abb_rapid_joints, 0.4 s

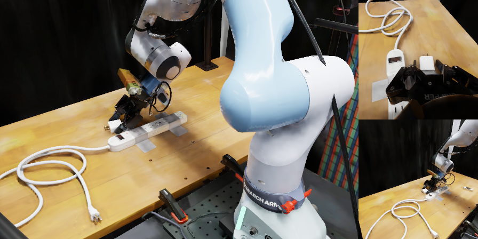R joints -12 46 5 -109 69 132 35, 601 68 14, 16 73 -67, 98 -21 0, 66. Camera -348 492 726, 67 -49 -56, -59 -81 0
MoveAbsJ [-11.8,45.8,4.8,-108.5,69.4,131.6,34.6], vmax, fine, tool0;
g_MoveTo 65.9;

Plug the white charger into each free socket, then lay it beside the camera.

MoveAbsJ [-11.8,46.0,4.7,-108.2,69.0,131.2,35.2], vmax, fine, tool0;
g_MoveTo 25.9;
